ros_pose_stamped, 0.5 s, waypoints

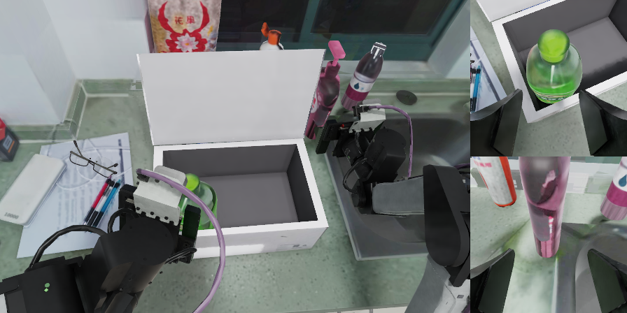R 527 -320 110, 98 15 -10, 15 -99 -1, 86. L 247 55 208, 88 -29 -37, -33 -94 -4, 66. Camera 5 -5 715, 58 -8 -81, -4 -100 7
right_pose: {position: {x: 0.5268, y: -0.3202, z: 0.1098}, orientation: {x: -0.739, y: -0.052, z: -0.670, w: 0.051}}
right_gripper: {position: 0.0858}
left_pose: {position: {x: 0.2472, y: 0.0553, z: 0.2078}, orientation: {x: 0.814, y: -0.149, z: 0.555, w: 0.078}}
left_gripper: {position: 0.0660}

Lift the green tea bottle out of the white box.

right_pose: {position: {x: 0.6112, y: -0.3046, z: 0.0967}, orientation: {x: -0.744, y: -0.052, z: -0.664, w: 0.052}}
right_gripper: {position: 0.0868}
left_pose: {position: {x: 0.3135, y: 0.0282, z: 0.1917}, orientation: {x: 0.815, y: -0.111, z: 0.564, w: 0.068}}
left_gripper: {position: 0.0646}
